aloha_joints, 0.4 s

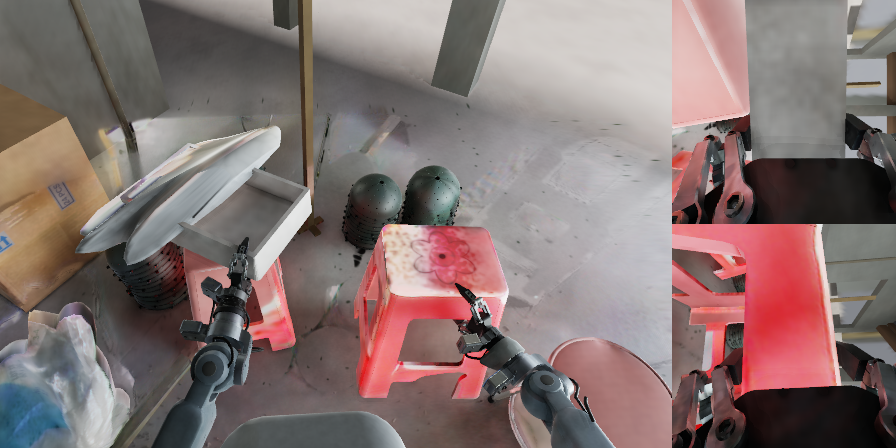R joints -91 24 36 96 -34 22 20, 525 -380 463, 90 44 -4, 4 2 100, 94. L joints 54 -70 -11 -115 -105 -18 -27, 624 126 546, 99 -16 -3, 3 0 100, 84. Camera 6 5 1354, 65 -9 -75, -8 -100 5
[0.942, -1.217, -0.189, -2.009, -1.829, -0.315, -0.469, 0.83, -1.581, 0.422, 0.633, 1.677, -0.598, 0.386, 0.347, 0.93]

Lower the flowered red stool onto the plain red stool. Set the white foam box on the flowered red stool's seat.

[0.937, -1.215, -0.194, -2.016, -1.826, -0.312, -0.455, 0.43, -1.579, 0.420, 0.649, 1.687, -0.592, 0.384, 0.361, 0.53]
